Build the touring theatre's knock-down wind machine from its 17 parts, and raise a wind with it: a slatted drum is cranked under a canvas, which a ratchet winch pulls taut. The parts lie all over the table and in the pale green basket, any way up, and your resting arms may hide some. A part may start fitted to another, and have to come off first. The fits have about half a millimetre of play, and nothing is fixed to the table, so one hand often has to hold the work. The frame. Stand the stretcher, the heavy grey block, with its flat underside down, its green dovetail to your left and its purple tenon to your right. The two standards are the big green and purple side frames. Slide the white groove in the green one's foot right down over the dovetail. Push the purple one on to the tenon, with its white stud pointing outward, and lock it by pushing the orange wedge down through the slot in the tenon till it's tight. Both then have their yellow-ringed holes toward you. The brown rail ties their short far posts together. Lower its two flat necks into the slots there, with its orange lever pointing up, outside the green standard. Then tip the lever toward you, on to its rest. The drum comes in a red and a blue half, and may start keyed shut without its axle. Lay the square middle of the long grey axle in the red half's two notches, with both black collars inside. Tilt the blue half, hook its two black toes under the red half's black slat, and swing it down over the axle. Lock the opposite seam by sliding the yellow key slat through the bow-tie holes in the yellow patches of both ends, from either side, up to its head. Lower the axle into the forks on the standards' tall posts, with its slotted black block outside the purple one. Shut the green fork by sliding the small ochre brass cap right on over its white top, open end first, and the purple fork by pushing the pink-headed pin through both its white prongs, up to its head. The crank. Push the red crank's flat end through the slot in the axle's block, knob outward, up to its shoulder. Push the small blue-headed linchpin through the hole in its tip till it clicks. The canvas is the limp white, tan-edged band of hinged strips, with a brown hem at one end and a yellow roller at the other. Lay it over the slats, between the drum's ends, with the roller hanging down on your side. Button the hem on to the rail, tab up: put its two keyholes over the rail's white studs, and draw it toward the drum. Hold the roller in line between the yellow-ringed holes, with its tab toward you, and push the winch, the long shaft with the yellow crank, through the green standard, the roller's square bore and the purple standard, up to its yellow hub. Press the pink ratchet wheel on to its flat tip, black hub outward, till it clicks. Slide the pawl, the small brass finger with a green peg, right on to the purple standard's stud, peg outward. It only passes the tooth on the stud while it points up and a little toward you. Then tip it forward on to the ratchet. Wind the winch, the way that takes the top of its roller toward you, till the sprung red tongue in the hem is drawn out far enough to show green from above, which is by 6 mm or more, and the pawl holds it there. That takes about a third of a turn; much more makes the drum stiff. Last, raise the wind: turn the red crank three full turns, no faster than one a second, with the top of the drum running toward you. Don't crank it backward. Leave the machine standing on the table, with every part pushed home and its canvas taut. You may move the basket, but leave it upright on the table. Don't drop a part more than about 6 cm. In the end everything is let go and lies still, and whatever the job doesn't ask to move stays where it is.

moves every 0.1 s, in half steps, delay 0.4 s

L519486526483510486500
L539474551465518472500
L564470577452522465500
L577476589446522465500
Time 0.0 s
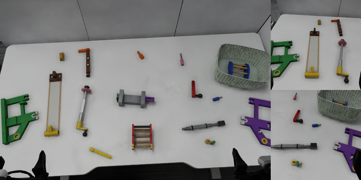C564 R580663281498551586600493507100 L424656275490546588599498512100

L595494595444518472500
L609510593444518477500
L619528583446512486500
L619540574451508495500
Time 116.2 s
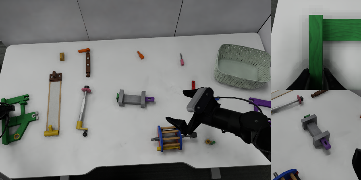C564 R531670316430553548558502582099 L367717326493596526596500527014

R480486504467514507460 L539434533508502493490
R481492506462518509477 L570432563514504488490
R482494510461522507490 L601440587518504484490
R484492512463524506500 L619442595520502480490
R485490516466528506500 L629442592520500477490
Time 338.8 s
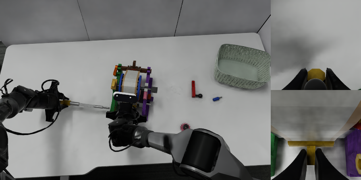C564 R493712328509579560599500485009 L431709334531590531513463592020

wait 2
R498496489
R495494478
R495492470 L491458492
R496488464 L483418483
R496486461 L488434486484502500490
R499486462 L497470497472502501490
R500488469 L507528505454500505490
R500490479 L515572508443498510490
R501492486 L515560503457498508490
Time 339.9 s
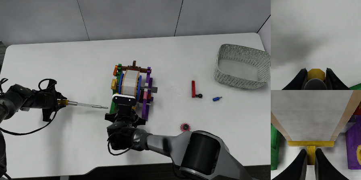C564 R492712326509579560599501484009 L430703332531590530514464592020

R502492487 L509530498475498505490
R502492487 L504504499493500501490
R502492490 L503496503
R502494490 L504496502
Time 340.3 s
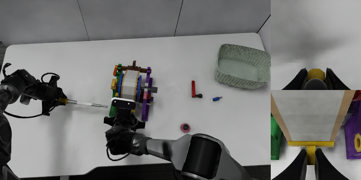C564 R492711323509579561599501484009 L430709334527596505514491599020

R503498495 L504498502
L504498502
L504498502
hold
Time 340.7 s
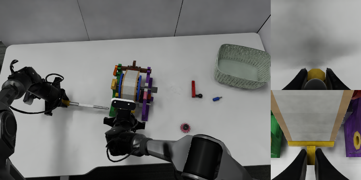C564 R491710322509579560599501484009 L430709333526596503514493599020

hold
hold
hold
R500498500 L501500502511500498490
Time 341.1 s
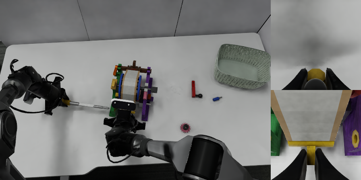C564 R492710321509579560599500484009 L431709333527596503514493599020

R500496500501500502492 L500500503523500496490
L500498503533500495490
L499494508539498496490
L495492510540496497490
L494492511540496497490
L492492509528498499490
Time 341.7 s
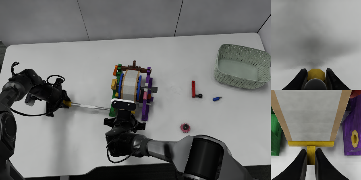C564 R492709321509579560599500485009 L432710332529596506515489598020

L488492508518498503490
L487492506510496502490
L487494503507496502490
L489496502504498502490
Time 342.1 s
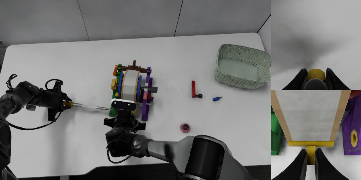C564 R492709321509579560599500485009 L433710333532592524514470594020

L489496502
L491496502
L496498501
hold
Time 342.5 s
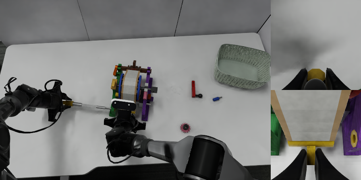C564 R492709321509579561599500485009 L433710333532590529514466593020

hold
hold
hold
L506500500
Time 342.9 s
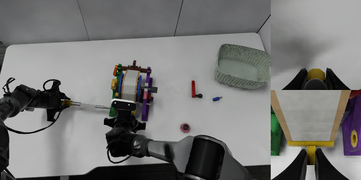C564 R492709321509579561599500485009 L432710334531590530513465593020

L511498498503500500490
L513498500
L514500498
L520500499
L521500497
L524500498
L524500498
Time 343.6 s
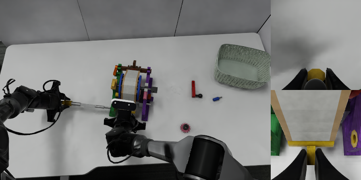C564 R492709321509579561599501485009 L432709333531590531512464592020

L520500499
L521500497
L521500497
L524500498
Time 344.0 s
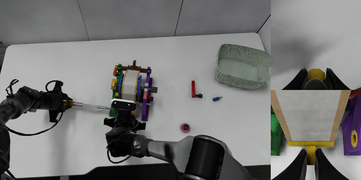C564 R492709321509579561599501485009 L435709333531590531513463592020

L524500498
L519500497
L514500498
L510500499
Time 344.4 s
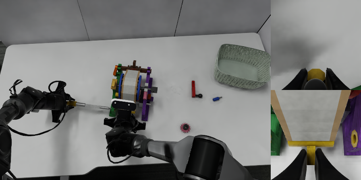C564 R492709321509579561599501485009 L437709333531590531514463592020

L507500499
L507500499
L507500499
L507500499
